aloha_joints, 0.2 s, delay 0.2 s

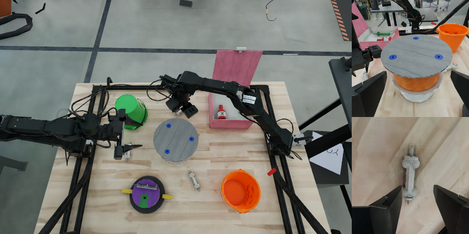R joints -25 142 126 -68 3 -61, 227 -10 59, 9 7 -99, 82 56 12, 37. L joints 0 42 27 -5 -4 2, 6 157 228, 5 -94 -34, -100 -3 -6, 79. Camera -254 5 919, 44 1 -90, -1 -100 -2
[-0.004, 0.725, 0.472, -0.090, -0.062, 0.042, 0.99, -0.434, 2.474, 2.194, -1.192, 0.050, -1.056, 0.46]

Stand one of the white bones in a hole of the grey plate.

[0.028, 0.714, 0.484, -0.114, -0.014, 0.003, 1.00, -0.434, 2.474, 2.194, -1.192, 0.050, -1.056, 0.45]
